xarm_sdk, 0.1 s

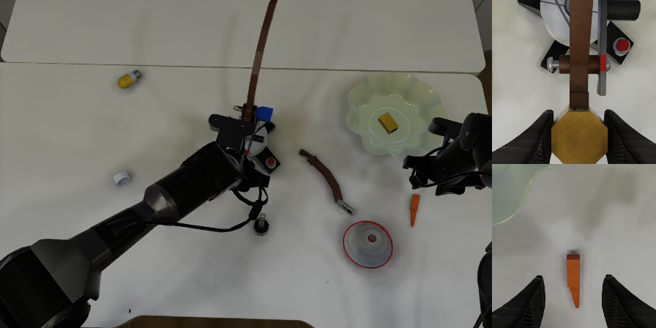R 415 -354 68, -2 2 -100, -22 -98 -1, 38. L 389 31 124, 36 -7 -93, -17 -99 1, 33. Camera 106 -16 863, 38 3 -93, 9 -100 0
right.set_servo_cartesian([415.2, -354.5, 68.4, -179.2, 1.5, -12.7])
right.set_gripper_position(325)
left.set_servo_cartesian([388.7, 31.2, 124.2, 179.4, -21.4, -9.5])
left.set_gripper_position(281)

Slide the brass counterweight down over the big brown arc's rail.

right.set_servo_cartesian([415.5, -354.6, 68.6, -179.2, 1.5, -12.7])
right.set_gripper_position(333)
left.set_servo_cartesian([388.8, 31.1, 123.3, 179.9, -21.3, -9.7])
left.set_gripper_position(381)
